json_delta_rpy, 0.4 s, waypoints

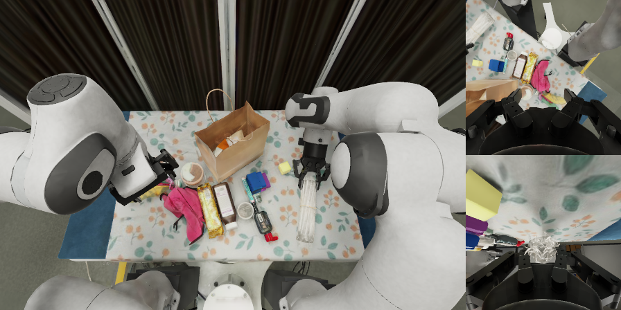R 368 -260 68, -81 7 -58, -9 -100 0, 41. L 269 182 335, -11 -8 -99, -62 78 1, 85. Camera 121 -23 901, 39 4 -92, 5 -100 -2

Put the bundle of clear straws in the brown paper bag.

{"right": {"position": {"x": 35.2, "y": 32.6, "z": 110.0}, "rotation": {"roll": 1.6, "pitch": -15.4, "yaw": 8.4}, "grip": 0.36}, "left": {"position": {"x": 0.0, "y": 0.0, "z": 0.1}, "rotation": {"roll": 0.0, "pitch": 0.1, "yaw": 0.0}}}
